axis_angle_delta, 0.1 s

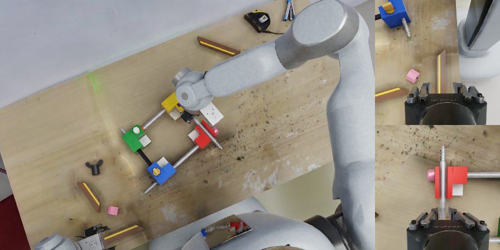R 399 -98 51, 0 0 -100, -28 96 0, 22. L 164 280 73, -1 -26 -97, -100 5 0, 49. Camera 145 41 1239, 20 -9 -98, -42 -91 0

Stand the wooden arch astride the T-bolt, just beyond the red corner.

right rotation: -0.71 -0.71 0.00 0.1; gripper: 2.7
left position: 0.0 0.0 0.0; gripper: 5.0
